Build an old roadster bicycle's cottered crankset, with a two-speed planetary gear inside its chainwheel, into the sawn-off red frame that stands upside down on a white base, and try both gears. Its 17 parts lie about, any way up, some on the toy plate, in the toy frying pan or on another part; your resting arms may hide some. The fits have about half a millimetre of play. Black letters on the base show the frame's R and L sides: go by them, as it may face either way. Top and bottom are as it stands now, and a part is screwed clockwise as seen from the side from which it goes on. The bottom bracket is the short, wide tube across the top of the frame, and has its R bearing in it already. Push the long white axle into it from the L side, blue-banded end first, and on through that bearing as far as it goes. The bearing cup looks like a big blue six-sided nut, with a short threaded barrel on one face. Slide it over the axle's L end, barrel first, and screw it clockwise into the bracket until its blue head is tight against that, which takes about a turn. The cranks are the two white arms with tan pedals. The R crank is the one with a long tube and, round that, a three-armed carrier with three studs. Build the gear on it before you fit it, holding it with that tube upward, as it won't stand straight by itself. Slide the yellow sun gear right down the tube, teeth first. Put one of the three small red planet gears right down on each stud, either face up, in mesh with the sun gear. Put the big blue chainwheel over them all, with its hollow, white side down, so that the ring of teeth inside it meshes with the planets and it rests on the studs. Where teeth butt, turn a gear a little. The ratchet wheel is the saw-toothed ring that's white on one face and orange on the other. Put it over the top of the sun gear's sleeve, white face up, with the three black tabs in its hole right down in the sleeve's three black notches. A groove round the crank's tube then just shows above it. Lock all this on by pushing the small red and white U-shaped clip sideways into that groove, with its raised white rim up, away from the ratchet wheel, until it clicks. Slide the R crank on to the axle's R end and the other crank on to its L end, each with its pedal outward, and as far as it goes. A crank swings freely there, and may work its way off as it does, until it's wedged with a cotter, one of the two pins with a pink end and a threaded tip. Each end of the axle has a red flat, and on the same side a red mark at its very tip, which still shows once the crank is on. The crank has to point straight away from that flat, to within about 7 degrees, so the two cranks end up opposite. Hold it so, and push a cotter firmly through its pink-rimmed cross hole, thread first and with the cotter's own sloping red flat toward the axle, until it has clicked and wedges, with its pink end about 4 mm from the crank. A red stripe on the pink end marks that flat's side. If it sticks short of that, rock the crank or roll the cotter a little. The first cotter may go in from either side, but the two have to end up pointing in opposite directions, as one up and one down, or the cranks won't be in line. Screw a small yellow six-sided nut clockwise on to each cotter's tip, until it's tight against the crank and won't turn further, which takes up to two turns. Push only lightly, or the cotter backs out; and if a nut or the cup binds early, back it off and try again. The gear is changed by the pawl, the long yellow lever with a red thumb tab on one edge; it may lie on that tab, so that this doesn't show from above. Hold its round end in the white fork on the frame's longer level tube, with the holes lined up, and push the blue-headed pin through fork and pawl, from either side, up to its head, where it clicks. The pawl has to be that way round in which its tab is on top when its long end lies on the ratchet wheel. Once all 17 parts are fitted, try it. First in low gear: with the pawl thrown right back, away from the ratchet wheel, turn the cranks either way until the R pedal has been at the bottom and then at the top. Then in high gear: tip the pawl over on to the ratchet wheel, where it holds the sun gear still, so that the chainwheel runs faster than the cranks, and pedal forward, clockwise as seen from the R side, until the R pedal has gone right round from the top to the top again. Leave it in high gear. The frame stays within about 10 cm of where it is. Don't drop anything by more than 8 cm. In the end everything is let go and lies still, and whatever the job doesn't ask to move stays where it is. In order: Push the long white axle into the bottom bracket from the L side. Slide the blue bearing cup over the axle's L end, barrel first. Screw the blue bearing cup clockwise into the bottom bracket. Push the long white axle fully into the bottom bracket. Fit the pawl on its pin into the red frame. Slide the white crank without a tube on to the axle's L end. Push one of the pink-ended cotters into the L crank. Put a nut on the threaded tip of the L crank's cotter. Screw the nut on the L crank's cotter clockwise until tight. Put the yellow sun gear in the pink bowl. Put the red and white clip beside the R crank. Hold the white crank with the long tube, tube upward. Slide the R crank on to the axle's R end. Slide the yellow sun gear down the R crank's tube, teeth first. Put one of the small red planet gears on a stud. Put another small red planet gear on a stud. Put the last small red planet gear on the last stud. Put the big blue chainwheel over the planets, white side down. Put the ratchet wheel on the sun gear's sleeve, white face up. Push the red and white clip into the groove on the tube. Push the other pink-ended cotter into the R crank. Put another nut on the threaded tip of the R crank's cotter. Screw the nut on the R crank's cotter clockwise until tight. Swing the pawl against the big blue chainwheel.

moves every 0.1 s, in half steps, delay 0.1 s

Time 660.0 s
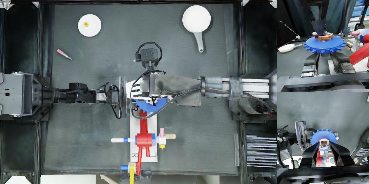C587 R510666259501600501599499511033 L511682255600500499499499400028

R501500488 L500502504
R498500487 L500500504
R500500487 L501500506
R499500489 L500502504
R500500491 L500500504
R501502493 L500500504
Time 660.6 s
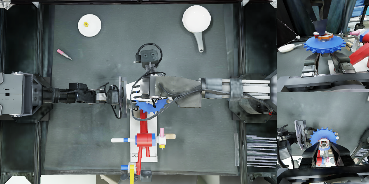C587 R510666258501600501599499511033 L511682255600500499499499400028

L500500504
hold
R500500504
hold
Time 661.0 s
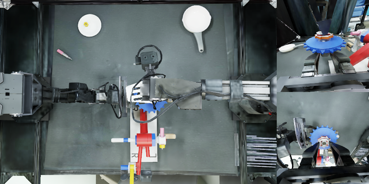C587 R510666256501600501599499512033 L511682256600500500500499400028

R498500505
hold
R497500504
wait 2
R499500503500500500514
R498500501500500500512
R499502503499500498507
L500502491
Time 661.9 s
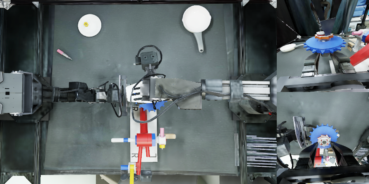C587 R510666256501600501599499512044 L511682257600500501501499400028

L500500491
R500502504 L501500488
R500502504 L501500493
R499502503 L501500493
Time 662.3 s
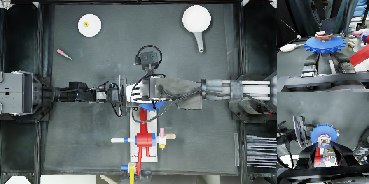C587 R510666256501600500599499512044 L511682257600500501501499400028

L500500496
hold
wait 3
R500468500
R500440500503500501500
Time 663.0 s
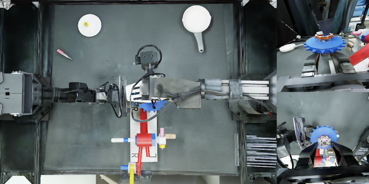C587 R510665257501600500599499512044 L511682256600500500500499400028

R513420482518490509500
R529414461532480520500
R541428435543464528517
R551454423550456529517
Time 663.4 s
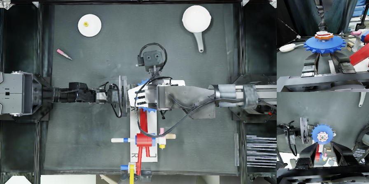C587 R512653254495599512598503518048 L511682256600500500500499400028

R551486427551450526510 L474484497499500507490
R550502435550448524500 L448470495496500513490
R547518438549444522500 L419454487492502520490
R546528441547442521500 L407448484491502522490
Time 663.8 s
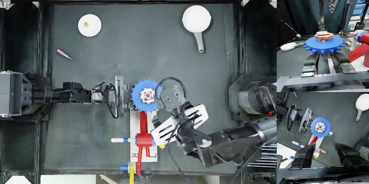C587 R520650242472589535587508548060 L506680255600505500500498400028

R545542442546440515500 L399450481489502523490
R543552443545438513500 L394456477489504523490
R541562444544436512500 L394460475488504524490
R542568445543434510500 L394466475487506522490
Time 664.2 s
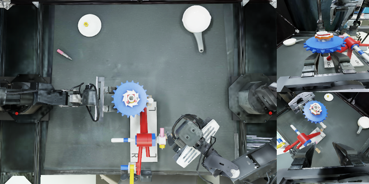C587 R527656232450575543564499577060 L490670252598517497498491400028

R540576446543434505500 L394472471487506522490
R541584448543434501500 L397476469488508521490
R539592449542436499500 L397482460487510527490
R539602449543436496500 L399486455486512530490
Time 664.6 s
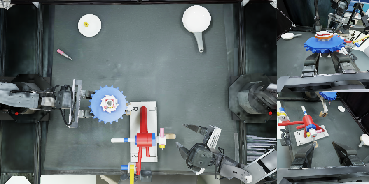C587 R534668223431563536531480593060 L472662246596527490495482402028

R536594460537448493500 L403498446488516542490
R529580470531458491500 L410506440490518552490
R519552484520474495500 L428510442499516561490
R513528496510488497500 L447508448509516563490
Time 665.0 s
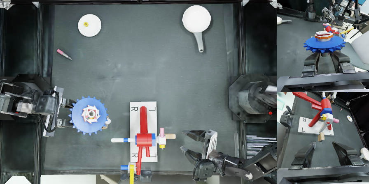C587 R538681215424559527503461592060 L455661236584549478492470405028

R510516502506496499500 L466512454513512565490
R508512503 L477518458515510566490
R510512502 L487524460518506567490
R510512502 L491524460522506565490
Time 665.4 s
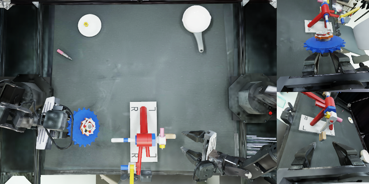C587 R538683215423559526500459591060 L448664228558578476496474404028

R508508503 L497526459523504564490
R504506503 L501528462527504563490
L515532463528502560490
L529538463530500559490
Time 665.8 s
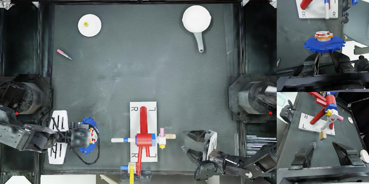C587 R539684215423558526499458591060 L447669221523597488501487401028

L547528474522498543490
L561514487513498525490
L544504498505498511490
L522498504
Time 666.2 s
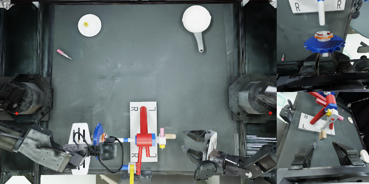C587 R539684215423558526499458591060 L454674216500600498502498400028

L507496505
L504496504
L504496504
L504496503
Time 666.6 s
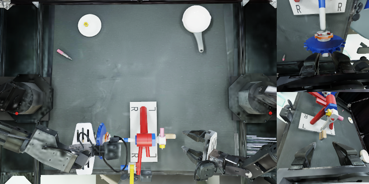C587 R539684215423558526499458591060 L456674216499600499502499400028

L502498504
L502500504
hold
hold
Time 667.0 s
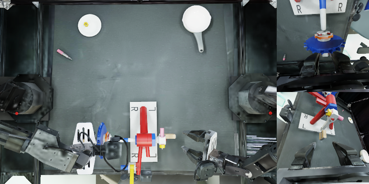C587 R539684215423558526499458591060 L456674216499600499503499400028

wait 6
L503498501
L505500502
L509500500
L510500502
L510500502500502500490
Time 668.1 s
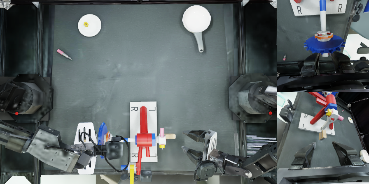C587 R539684215423558526499458591060 L457674217498600499503499400028

L509500500
L512500501
L514498502
L514498502
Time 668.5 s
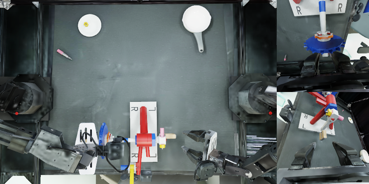C587 R539684215423558526499458591060 L458674216497600500501500400028

L514498502
L513498503
L513498503
L511498504
L513498503
L513498503
L513498503
L513498503
L506496504
L502496504
L499496503
L497494504
L497494504
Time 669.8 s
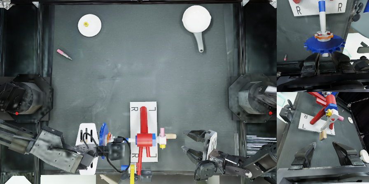C587 R539684215423558526499458591060 L458674216497600500501500400028

L496496504
L496498504
L499496503
L502496504
L504498504
L504498503
L505498502
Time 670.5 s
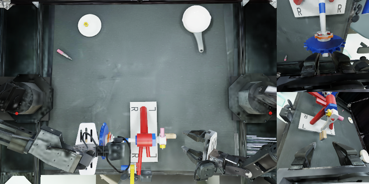C587 R539684215423558526499458591060 L458673216498600499501499400028

L505498502
L505498502
L504500500
hold
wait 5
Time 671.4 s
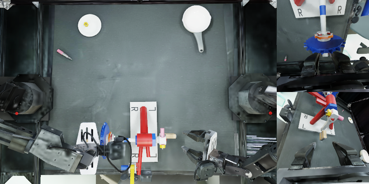C587 R539684215423558527499458591060 L459673217499600499502499400028

hold
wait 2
L504500500
L512500501
L512500501
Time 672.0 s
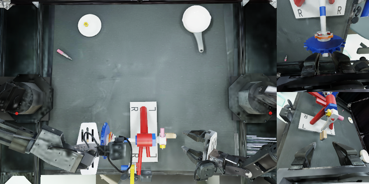C587 R539684215423558527499458591060 L460673217499600499502499400028

L514498502
L516498501
L513500500
L513500500
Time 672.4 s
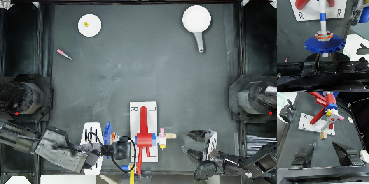C587 R539684215423558527499458591060 L462673217499600499502499400028

L513498500
L513498500
L513498500
L515498499
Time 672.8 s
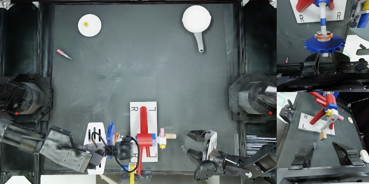C587 R539684215423558527499458591060 L465673217499600499502499400028

L513498500
L500500500
L500500500500500500490
hold
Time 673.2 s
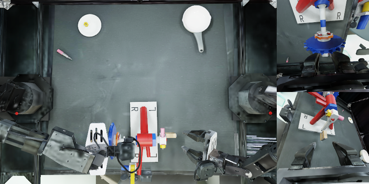C587 R539684215423558527499458591060 L466673216497600500501500400028

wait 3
L505500502500500500505
L510502502
L513500503
L516500501500498500500
L516500501
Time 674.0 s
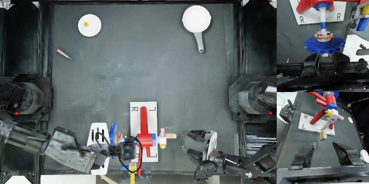C587 R539684215423558527499458591060 L467673217497600500501500400028

L513500500
L516500501
L519500502
L516498501
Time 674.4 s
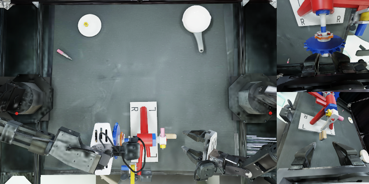C587 R539684215423558527499458591060 L470673217497600500502500400028

L513498500
L513500500
L513500500
L514498502
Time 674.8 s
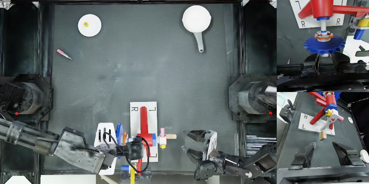C587 R539684215423558527499458591060 L472673217497600500502500400028

L516500501
L513498500
L514500502
L514498502
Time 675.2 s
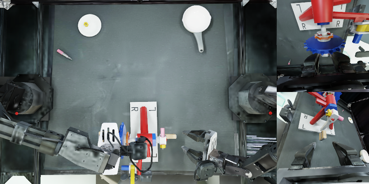C587 R539684215423558527499458591060 L475673217497600500502500400028

L513500500
L513498500
L516498501
L513500500
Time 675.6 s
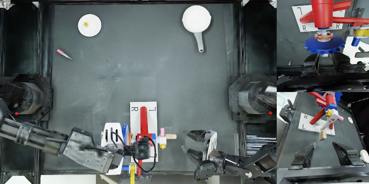C587 R539684215423558527499458591060 L477673217497600500502500400028

L506498499
hold
hold
hold
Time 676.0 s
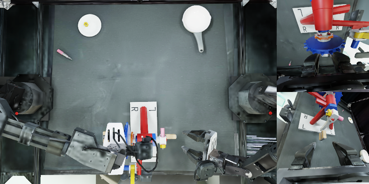C587 R539684215423558527499458591060 L478673217497600500502500400028

hold
hold
L503498501
L507498501
L506498499
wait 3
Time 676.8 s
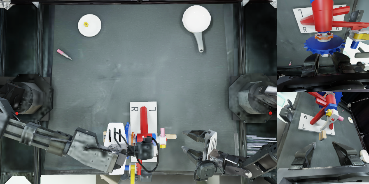C587 R539684215423558527499458591060 L479673217497600500502500400028

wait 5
L501500502499498498517
L502500499499500498517
L500498500500500500511
L495500498
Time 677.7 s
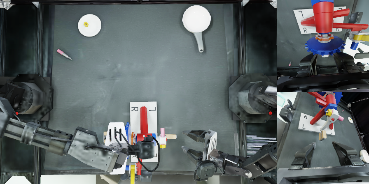C587 R539684215423558527499458591060 L480673217498600500502500400043

L494500496
L496500497
L495502498
L495502498
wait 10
L500468500
L501434502
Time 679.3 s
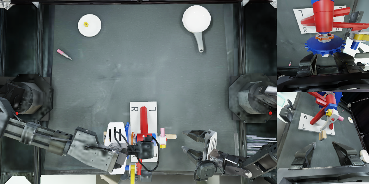C587 R539684215423558527499458591060 L479673217497600500502500400044

L488432524503506496500
L474446547506514495500
L467462559506518495500
L459486570508516498500
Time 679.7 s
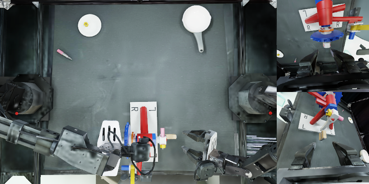C587 R539684215423558527499458591060 L475663221499600502495502400044

L457502575511516499500
L455510576512516501500
L470512556509510500500
L470514556509510500495
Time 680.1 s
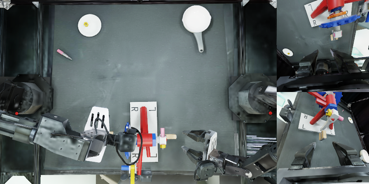C587 R539684215423558527499458591060 L467662233500600508484508402044

L465518560510514502495
L459520570511516504490
L470518556508510503490
L469518554508510503493
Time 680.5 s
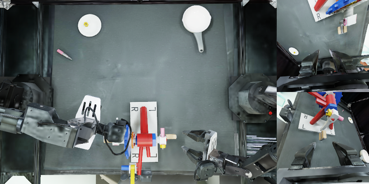C587 R539684215423558527499458591060 L461664242501599514475514404034

L463524561509512504500
L457528571513514507500
L471524553509508504500
L469524554508508507500
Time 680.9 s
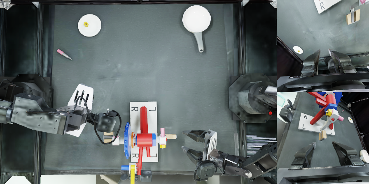C587 R539684215423558527499458591060 L454667252501598519467518407030

L463528559509510509500
L456534569510510511500
L470528551508506507500
L467530550507504510500
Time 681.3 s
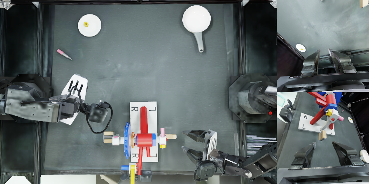C587 R539684215423558527499458591060 L447670261499597524460522411030

L462534557507506514500
L455538567510508515500
L467530550506504513500
L466532548504504513500
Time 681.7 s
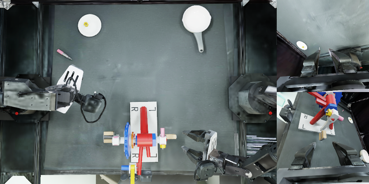C587 R539684215423558527499458591060 L441675270495596529455524414030

L463538555505504518500
L456544564506502521500
L464536549505500518500
L463538547501500520500
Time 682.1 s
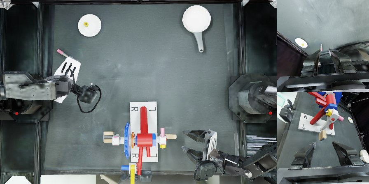C587 R539684215423558527499458591060 L435679279489594532450523416030

L460542554501500524500
L451548563501500529500
L463538546500500522500
L463540543496498522500
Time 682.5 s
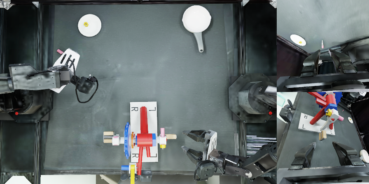C587 R539684215423558527499458591060 L429684288480592534447519417030

L463542543494498523500
L461542547495496525500
L466538539496498522500
L473532527496498518500
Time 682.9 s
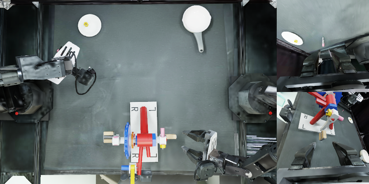C587 R539684215423558527499458591060 L423689296470590532445511417030

L477528521494498514500
L478526518496498513500
L479524517495498512500
L480524514495498512500
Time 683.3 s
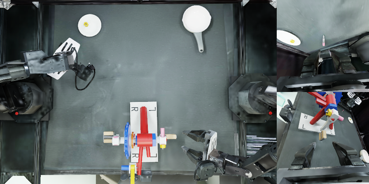C587 R539684215423558527499458591060 L421692299465588531445507417030

L481522512495498512500
L483522511495498512500
L485520510495498512500
L487518509496498509500
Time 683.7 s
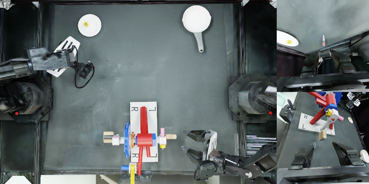C587 R539684215423558527499458591060 L419694301461587529445503417030

L492514506496498506500
L496510504
L495510503
L495508503
